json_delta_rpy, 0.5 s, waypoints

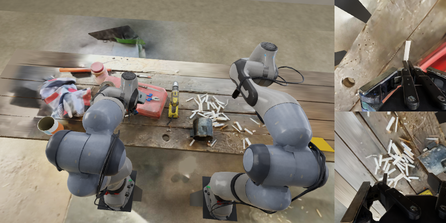R 502 -347 338, -1 1 -100, -83 56 1, 78. L 403 274 167, -10 10 -99, 78 62 -1, 5. Camera -96 30 1200, 46 2 -89, 8 -100 2

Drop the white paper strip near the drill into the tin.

{"right": {"position": {"x": -0.2, "y": 0.1, "z": 0.0}}, "left": {"position": {"x": -10.6, "y": 204.9, "z": 19.5}, "rotation": {"roll": -8.5, "pitch": -8.9, "yaw": 9.3}, "grip": 0.00}}
